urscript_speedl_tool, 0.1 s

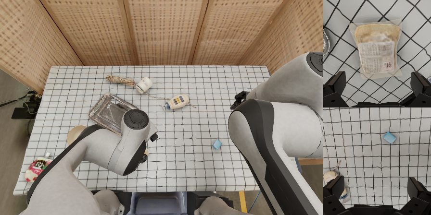R 262 528 172, -1 100 5, -5 5 -100, 85. L -117 732 97, -16 98 -13, 64 1 -76, 85. Camera 847, 1 92 39, 100 -1 0

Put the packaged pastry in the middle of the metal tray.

speedl(in_tool([0.000, 0.000, 0.000, 0.00, 0.00, 0.00]), a=5) # right
rq_move(0) # right
speedl(in_tool([0.008, 0.002, 0.029, -0.01, -0.04, -0.18]), a=5) # left
rq_move(0) # left
